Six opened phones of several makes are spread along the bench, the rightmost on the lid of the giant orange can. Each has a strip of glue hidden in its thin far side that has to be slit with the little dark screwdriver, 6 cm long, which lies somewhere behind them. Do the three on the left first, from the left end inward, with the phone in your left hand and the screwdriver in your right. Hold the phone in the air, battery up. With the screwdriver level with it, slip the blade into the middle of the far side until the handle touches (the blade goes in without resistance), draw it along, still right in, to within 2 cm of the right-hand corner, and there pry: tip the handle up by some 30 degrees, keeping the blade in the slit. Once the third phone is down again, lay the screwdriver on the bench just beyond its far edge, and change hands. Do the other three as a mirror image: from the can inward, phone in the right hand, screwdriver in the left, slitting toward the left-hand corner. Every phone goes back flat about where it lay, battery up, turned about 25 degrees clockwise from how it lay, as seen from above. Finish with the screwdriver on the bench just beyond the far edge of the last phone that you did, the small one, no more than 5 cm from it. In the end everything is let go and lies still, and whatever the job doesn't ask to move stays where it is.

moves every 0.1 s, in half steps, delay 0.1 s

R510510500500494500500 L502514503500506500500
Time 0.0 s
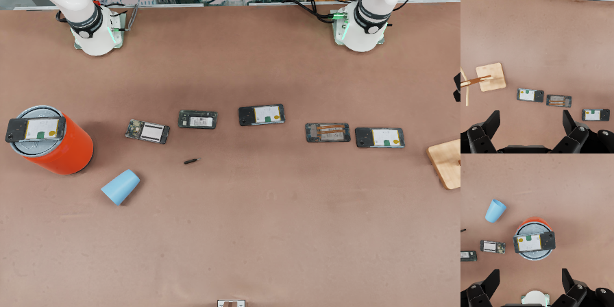C571 R351641331497599511400496505089e359596438 L616636325503600495400502493089e623595443

R523520501499488498500 L506530508500512500500
R548546501499474496486 L512566516502528499500
R571568502498462494486 L520594527502542499500
R599592506497448492475 L529628543502556499500
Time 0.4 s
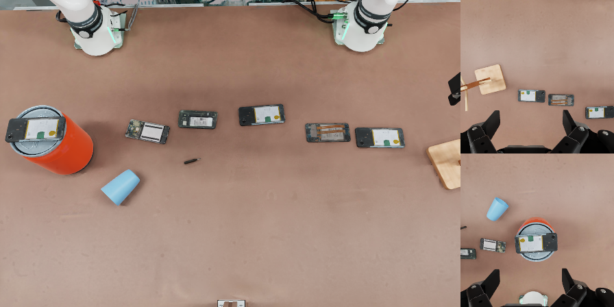C571 R354645330497599511400497498082e360596439 L616642324503600496400503501089e623595444

R617608513496440491487 L536650558500564500500
R628612522494434489477 L538662569500570500500
R629612529494434489487 L537664577501572502500
R625610532493434488477 L534664577500572503500
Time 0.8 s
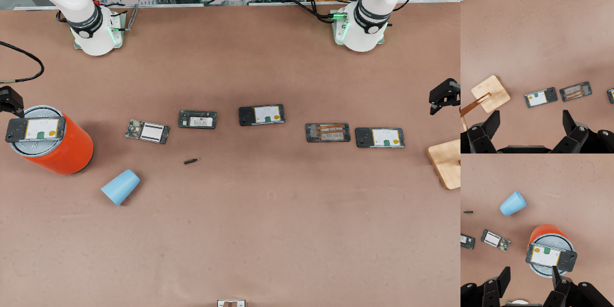C571 R372662328497599510405500468058e362596439 L621666328503600498406504535089e623594449

R621608530493434488487 L532660573500572503500
R620608528493434488477 L530660570498572504500
R619608526494434489487 L529658566498572504500
R620608521494436489485 L528658564498572504500
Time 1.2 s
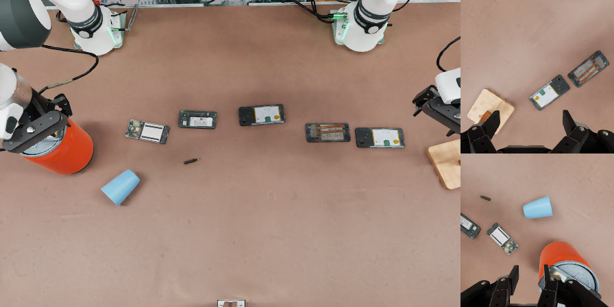C571 R391680330498600507422503437035e365596440 L627693336502600499426502568089e624593453

R622612514496436488495 L528656561500572503500
R625616507497436490500 L528658554500572503500
R624618503497436490500 L528664549501572502500
R627620500497436490500 L528666541501570502500
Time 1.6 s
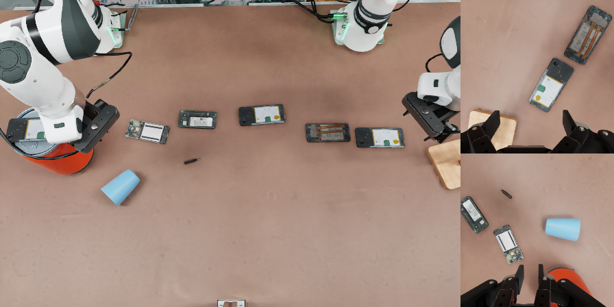C571 R410697332500600505448504415025e369597437 L632718345501600499457501590089e625594450

R626618499496436491500 L527668537501568502500
R624618500497438492500 L524654532501556502500
R620618498495438494500 L519642529501546502500
R615620494495436496500 L513612520500528500500
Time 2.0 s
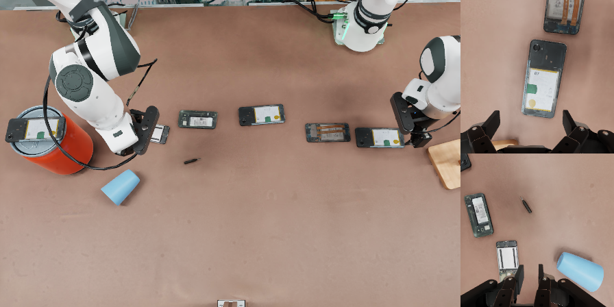C571 R430716334504600504478505403025e375602428 L636743352501600500490500600089e627597439

R613622488493436498500 L506588515500516500500
R607622483493440498500 L502558509498508501500
R600622481493444498500 L501536504
R580614480495456496500 L500516500
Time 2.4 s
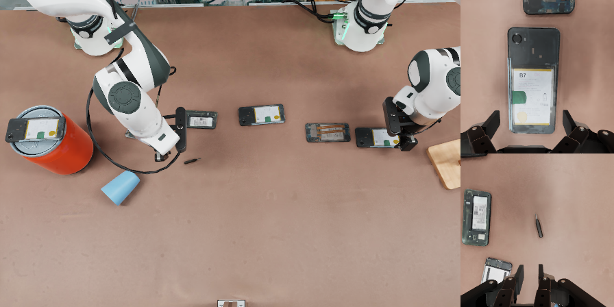C571 R446735335504600503509503400025e382610417 L637757355501600501500499600089e627601428

R562606479496464498500
R539586479496478498500
R523568478496486498500
R513546480497492500500
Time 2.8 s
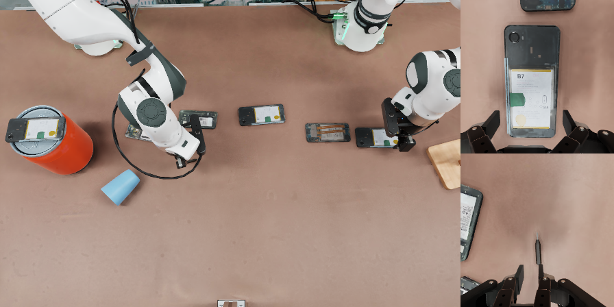C571 R455752335505600503525502403025e387619409 L637759355501600501500499600089e627602426

R507528482496494501500
R505512484496496501500
R505502484496496501500
R504496485496496501500 L498498504
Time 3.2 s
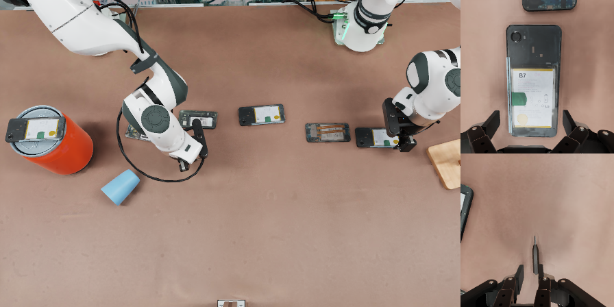C571 R456757335505600504527502404025e388623406 L637759355500600500500500600089e628602426

R504496485496496501500
R502498486496496501500
R503498488496496501500
R503500490
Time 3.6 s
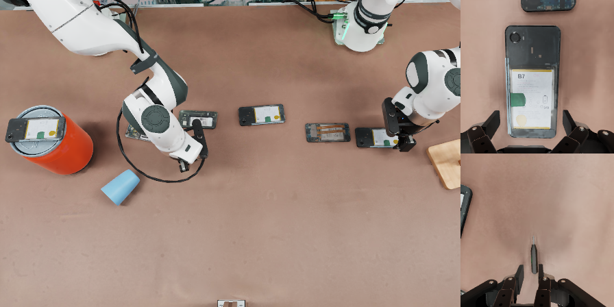C571 R456757334505600503527501404025e388623406 L637759355500600500500500600089e628602426

R502500493
R502502496
hold
hold
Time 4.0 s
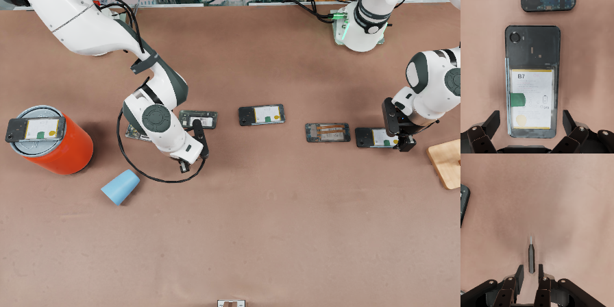C571 R456757333505600502528500404025e388623406 L637759355500600500500500600089e628602426

hold
hold
hold
hold
hold
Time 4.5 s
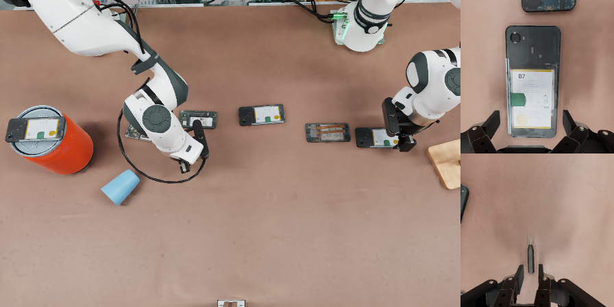C571 R456757333505600501528500404025e389624406 L637759355500600500500500600089e628602426

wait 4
R500502500 L499504498
R500504500 L499506498
R501508502 L496512498502502499500
R502514503 L494520499
R502518503 L493526498502504499500
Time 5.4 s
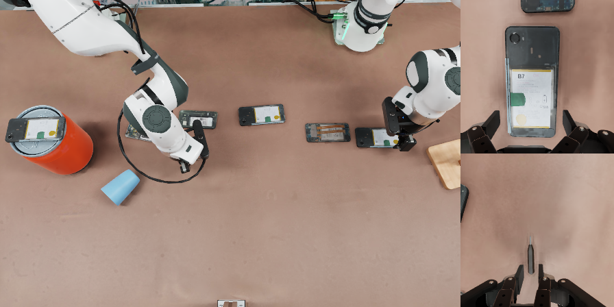C571 R456757333505600502528500404025e389624406 L637758355500600500501500600089e628601427

R502520503 L493532498
R500520503 L495532496
R498516501 L498534494
R498514501 L500532493
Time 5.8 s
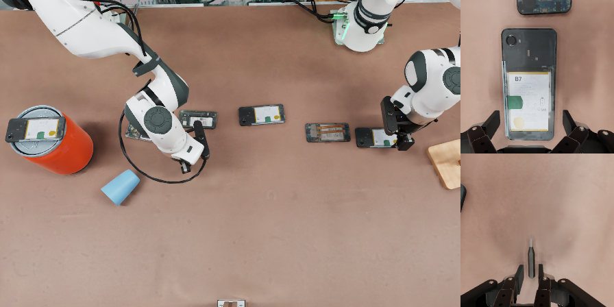C571 R457760334505600502529500404025e389625405 L636759356500600500501500600089e627602426

R500510500 L498530491
R500510500 L498526491
R500508500 L500524490
R500510500 L500524490
